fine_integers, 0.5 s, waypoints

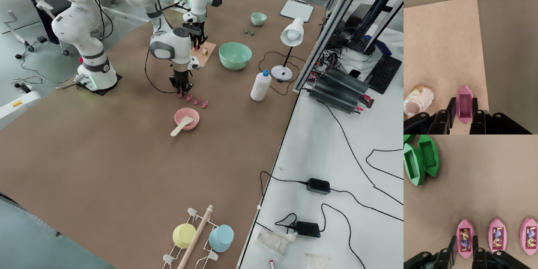R 419 -395 25, -1 0 -100, 100 1 -1, 25. L 296 25 31, 0 0 -100, -100 1 0, 25. Camera 861 -1142 883, -21 53 -82, 89 45 6
41898,-39472,2488,-22000,-22325,41,2495,29585,2525,3130,22122,-22260,-40,2496

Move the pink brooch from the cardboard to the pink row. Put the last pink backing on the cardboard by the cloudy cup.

42327,-39696,1973,-21959,-22399,58,6,29789,1754,2228,22385,-22019,-33,0
